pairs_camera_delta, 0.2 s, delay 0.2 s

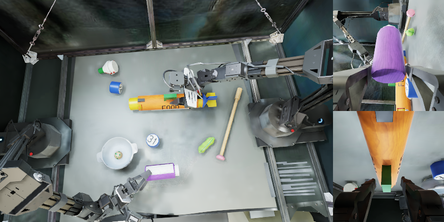R 21 -56 804, -67 26 69, 5 95 -31, 44. L -62 221 709, 83 -54 13, 5 31 95, 53. Camera 835, -1 -32 -95

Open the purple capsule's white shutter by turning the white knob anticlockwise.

R: position x=+6 y=-2 z=-6 grip=+8 | L: position x=+1 y=+0 z=-7 rotation rx=-0.6 ry=+1.9 rz=-0.6 grip=-17
